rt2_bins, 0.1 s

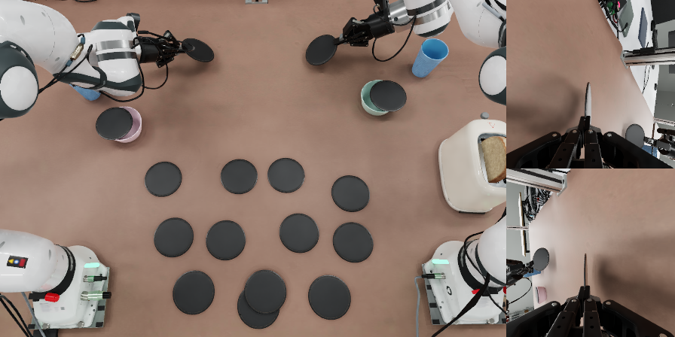R 716 -253 83, 4 81 -58, 0 -58 -81, 4. L 693 252 87, 47 -67 -57, 29 -50 82, 4. Camera -90 17 1032, 36 1 -93, -1 -100 -2

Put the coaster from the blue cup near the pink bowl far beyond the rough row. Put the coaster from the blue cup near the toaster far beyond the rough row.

0 128 129 128 128 128 128 255 128 128 128 128 128 128 255
